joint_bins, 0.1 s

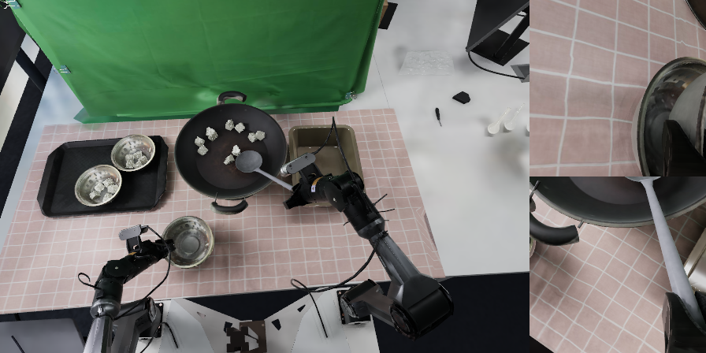R joints 25 69 -70 9 65 -7, 259 -144 251, 39 33 -86, 53 -85 -9, 15. L joints 12 48 -13 -51 38 37, 194 237 82, 57 -35 -74, 4 -89 45, 8. Camera -94 -42 1026, 46 -2 -89, -6 -100 -1

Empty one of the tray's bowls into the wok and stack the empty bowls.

150 134 123 115 127 152 0 130 128 128 126 129 132 62
